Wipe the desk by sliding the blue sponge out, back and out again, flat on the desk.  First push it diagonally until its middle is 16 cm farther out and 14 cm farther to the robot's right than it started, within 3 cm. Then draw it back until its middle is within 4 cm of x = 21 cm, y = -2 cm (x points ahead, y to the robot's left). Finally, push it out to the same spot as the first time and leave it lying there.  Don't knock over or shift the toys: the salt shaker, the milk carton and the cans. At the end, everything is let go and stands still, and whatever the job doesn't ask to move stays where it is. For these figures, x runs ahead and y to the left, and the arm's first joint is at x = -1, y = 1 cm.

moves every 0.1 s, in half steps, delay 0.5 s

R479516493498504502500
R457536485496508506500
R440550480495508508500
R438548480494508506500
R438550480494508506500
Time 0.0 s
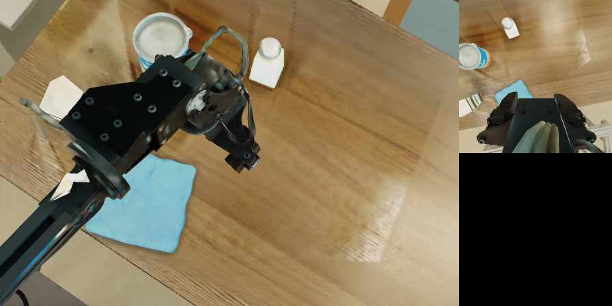C573 R498643295515598513428502570051

R461532487496504504500
R463532487496504504500
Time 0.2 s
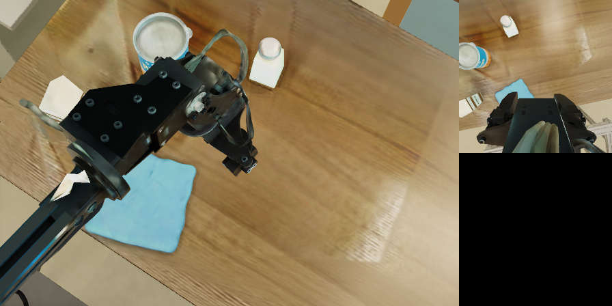C573 R497646294513598512430501572051

R453542483496508506500
R440552478494506506500
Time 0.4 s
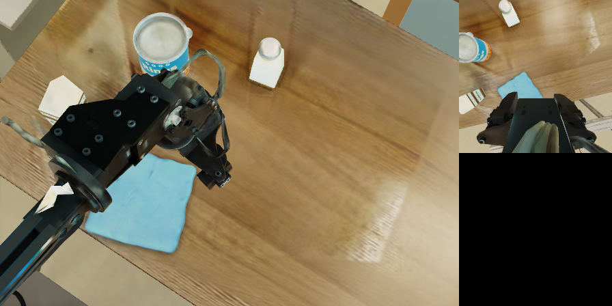C573 R491650292511599510434500575051

R442552480494506506500
R442552480496506506500
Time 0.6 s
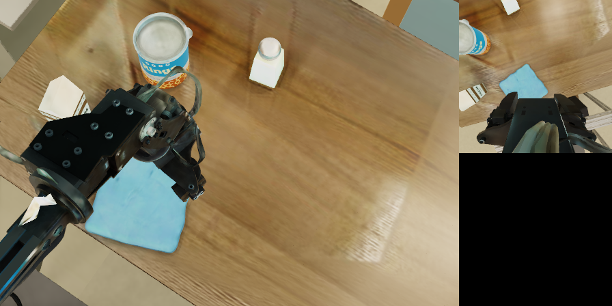C573 R486654291509599508436499577051

R448550480496506506500
R448552480494506506500
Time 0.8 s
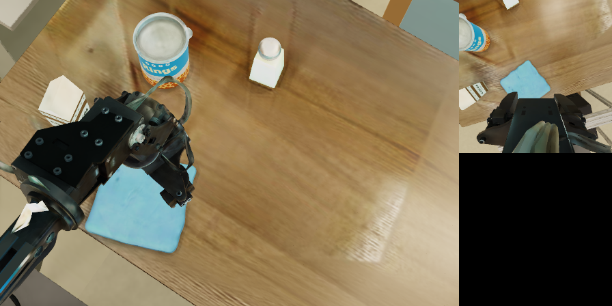C573 R482657290508599508439499579051

R449556482494506506500
R455550483494504506500
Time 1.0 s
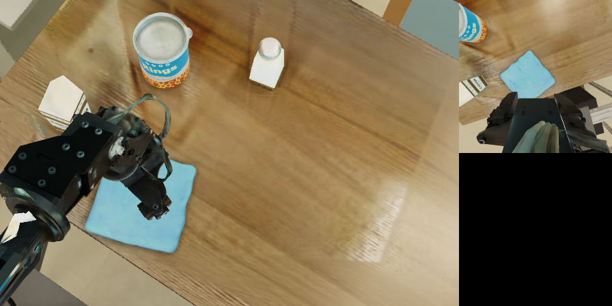C573 R477662288506600506442499581051

R463546481494502504500
R467542484496502504500
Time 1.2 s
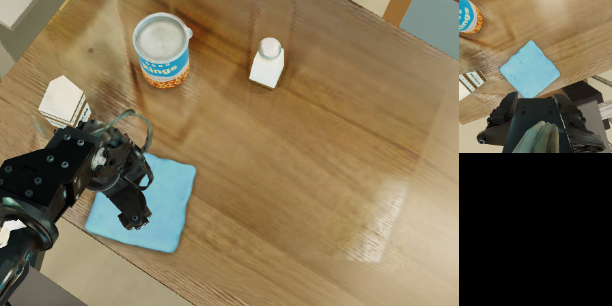C573 R472667287505600505444498583051

R471540484494502504500
R477534488494502504500
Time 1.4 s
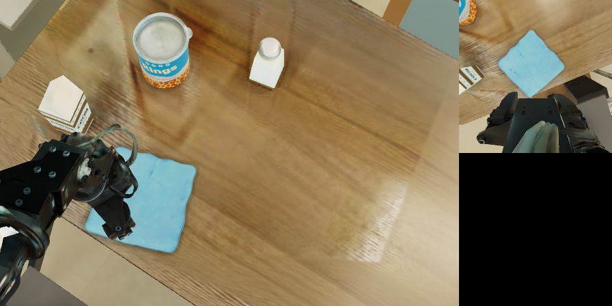C573 R467671286504600505447498585051

R479528487494502502500
R485524489494500502500
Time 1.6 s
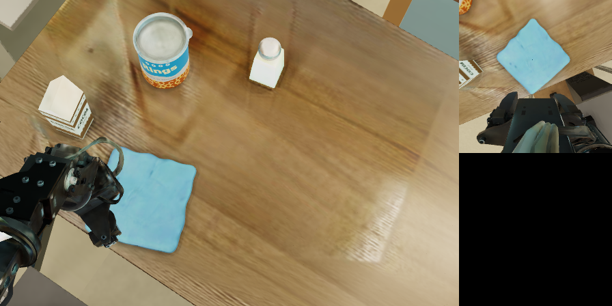C573 R464675285503600506449497586051

R487520489
R489520491
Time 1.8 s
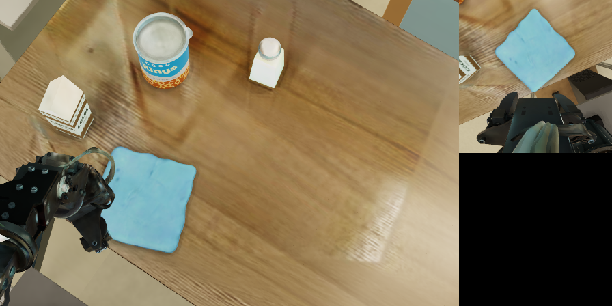C573 R461678284502600506450496586051

R489520489494500502500
R489522489494502502500
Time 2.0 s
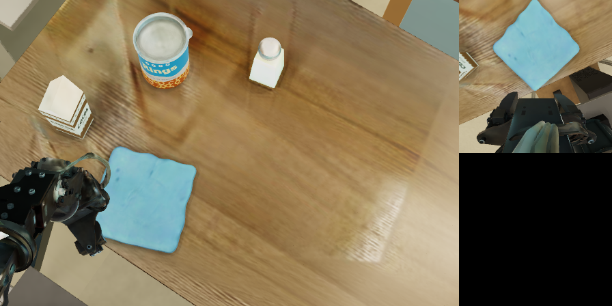C573 R459681284501600505451496587051

R491520491
R493512490
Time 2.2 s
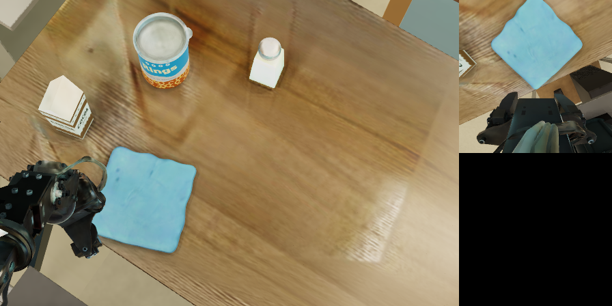C573 R458683283501600505451496587051

R495508490
R495506492
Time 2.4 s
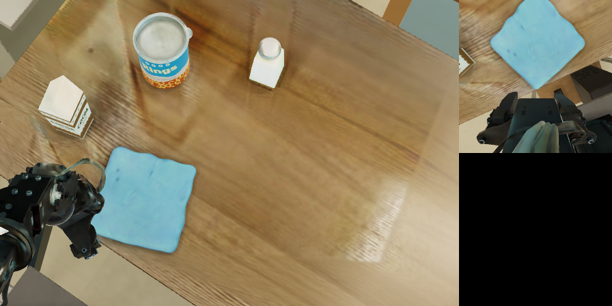C573 R457684283500600505451496587051

R495506492
R495506492
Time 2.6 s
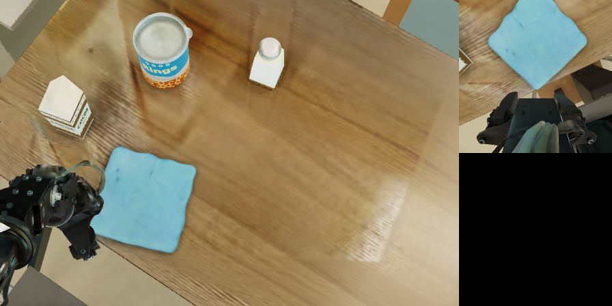C573 R457685283500600505452496588051

R497506492
R497506492
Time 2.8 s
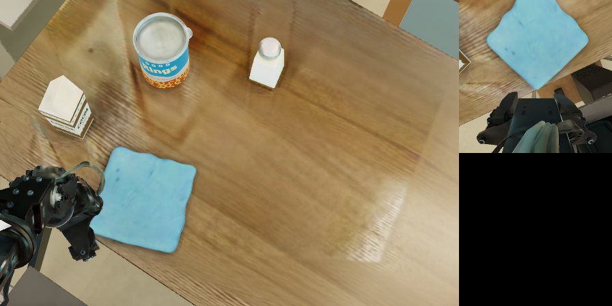C573 R457686283500600504452496588051

R495506492
R495506492
R497506492
R495506490
R495506492
R495506492
R497506492
R495504492
R495504492
R497506492
R498506494
R495506492
R495506492
R495504492
R497504492
R498506494
R497506492
R497504492
R495510492
R496516494
R496516494
R495518490
R495520490
R495518490
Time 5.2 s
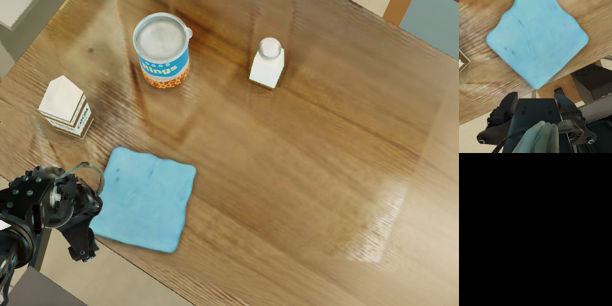C573 R456686283500600504452496588051

R497518492
R497518490
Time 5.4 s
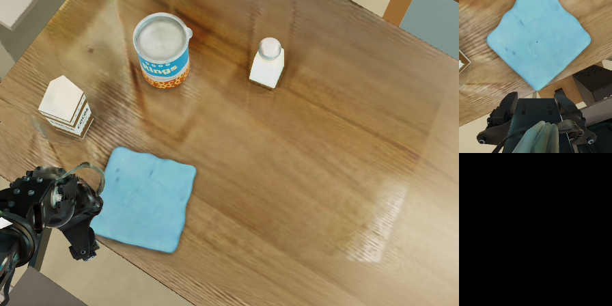C573 R456687283500600505452496588051

R497516490
R497518490
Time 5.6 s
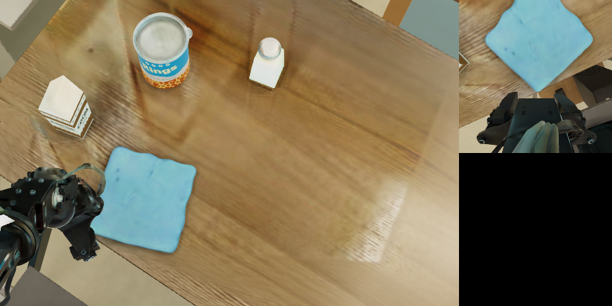C573 R456688283500600505452496588051

R497520490
R497516490
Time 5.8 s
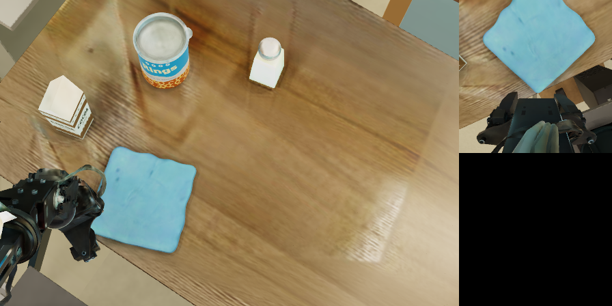C573 R456690283499600505452496588051

R497516490
R497518490
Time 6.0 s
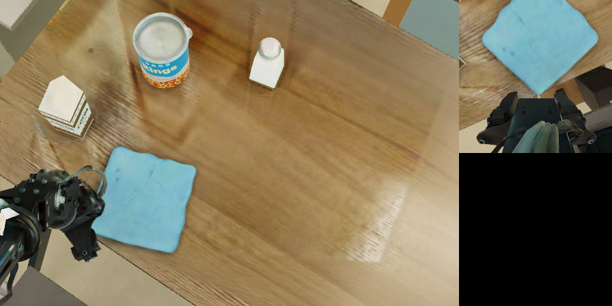C573 R456691283499600505452496588051

R497516490
R500500500500500500500
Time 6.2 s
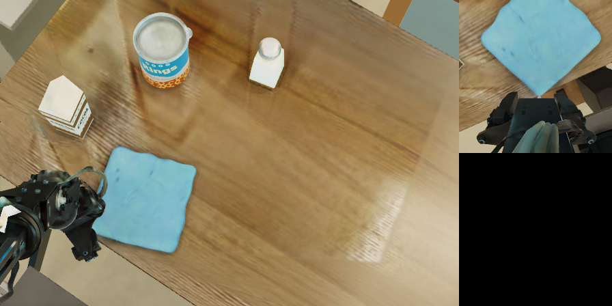C573 R456692284499600505452495588051

R500500500
R498502498
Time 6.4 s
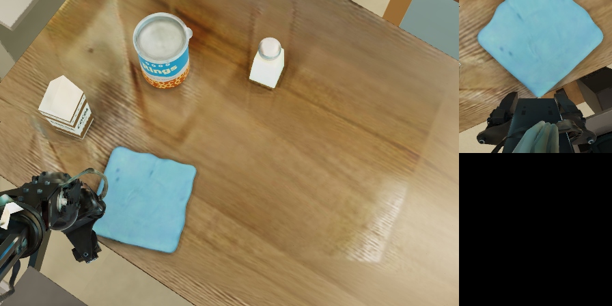C573 R456693284499600505453495588051

R498500494
R499500492
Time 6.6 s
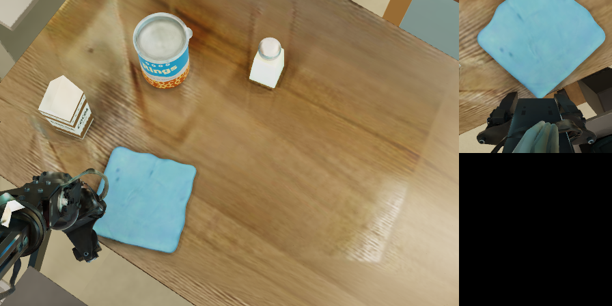C573 R456694284499600505453495588051

R500500494
R514502497494498500500
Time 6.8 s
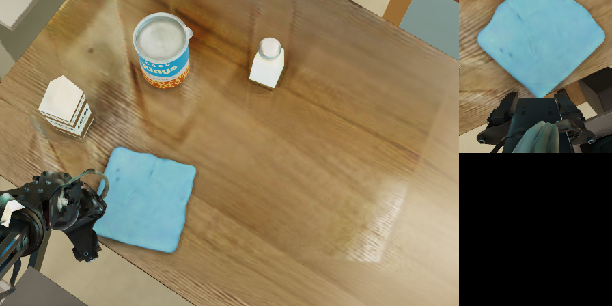C573 R456694284499600505454495588051

R528504498490496501500
R547504517494506500500
R558504530496518500500
R556504530496520500500
R558506526496518502500
R562508526496518502500
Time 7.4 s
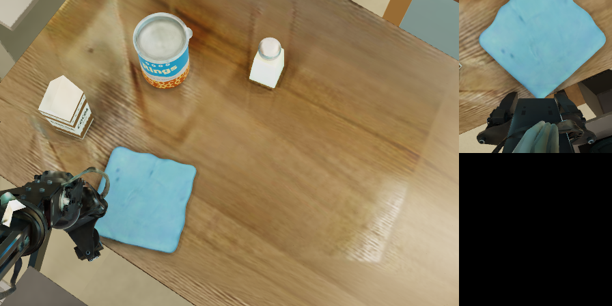C573 R457693285499600505451495587051

R558508524496520500500
R558506520496520502500
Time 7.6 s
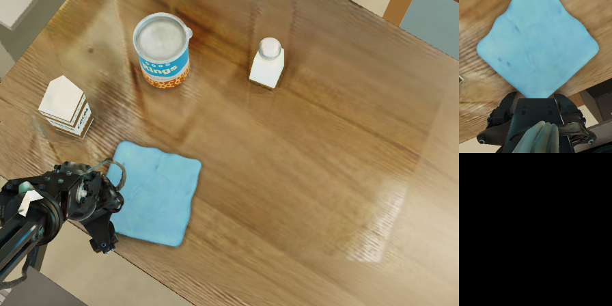C573 R462693287500600505454496589051

R564506520496520502500
R561508518496518502500
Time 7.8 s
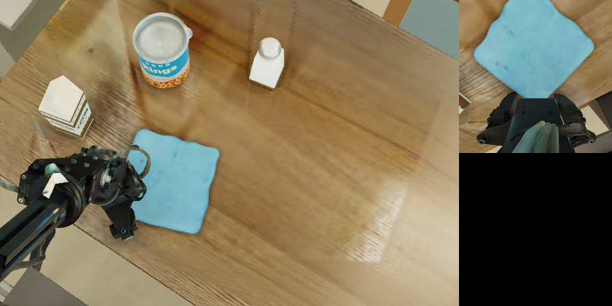C573 R468693291500600505460496591051

R561508514496516502500
R563508514496516502500
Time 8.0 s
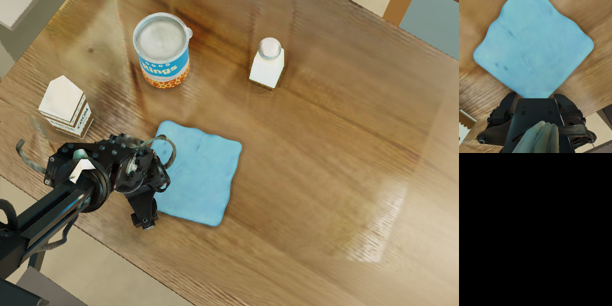C573 R474693294501600505465496594051

R561508512498516502500
R563510508498510504500
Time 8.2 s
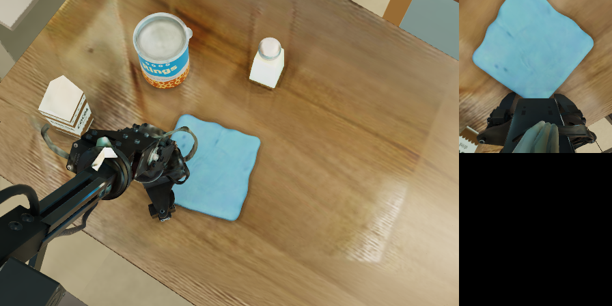C573 R480693297501600504471496596051

R566510503
R564510499
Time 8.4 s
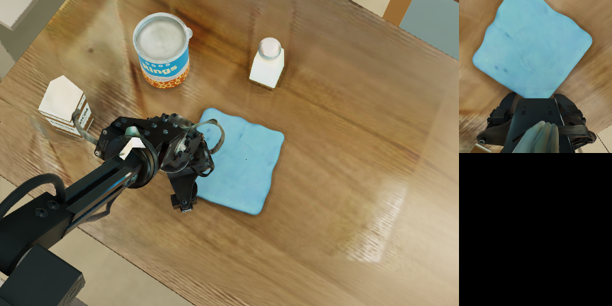C573 R487693300502600504477497597051

R554510498
R546510499
